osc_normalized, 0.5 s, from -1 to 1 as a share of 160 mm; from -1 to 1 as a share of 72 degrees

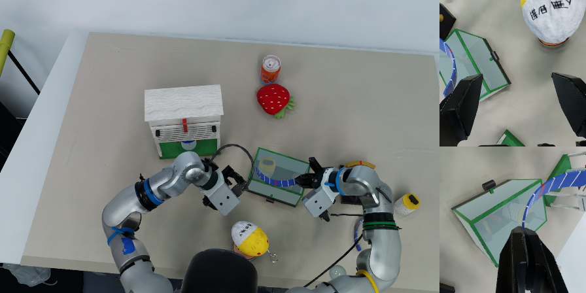R 316 -165 172, 24 61 -75, 43 63 65, 2. L 259 -8 177, -7 -57 -82, -62 67 -41, 67. Camera -34 12 1058, 44 3 -90, 7 -100 1

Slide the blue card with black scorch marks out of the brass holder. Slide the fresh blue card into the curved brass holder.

[-0.045, -0.311, -0.073, 0.176, 0.225, -0.337, 1.00, -0.241, -0.017, -0.108, -0.077, 0.416, 0.002, -0.99]
